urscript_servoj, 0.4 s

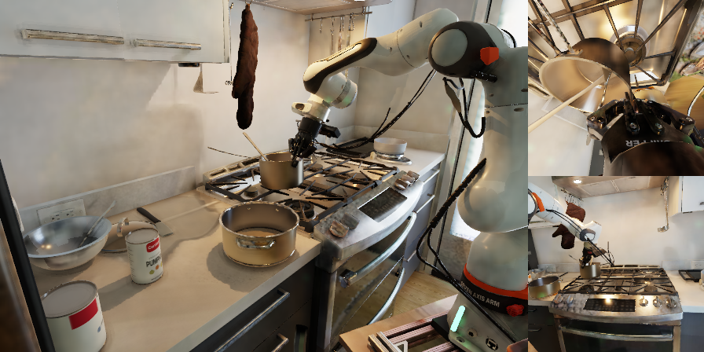R joints 2 11 10 -105 29 113 -106, 570 230 172, -13 46 -88, -97 -26 0, 7. Camera -367 687 481, 89 -33 -33, -34 -94 1
servoj([0.0420, 0.1853, 0.1745, -1.8402, 0.5092, 1.9765, -1.8550])
rq_move(235)

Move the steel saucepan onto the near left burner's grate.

servoj([0.0105, -0.0723, 0.1684, -2.0818, 0.5853, 1.9706, -1.9550])
rq_move(254)
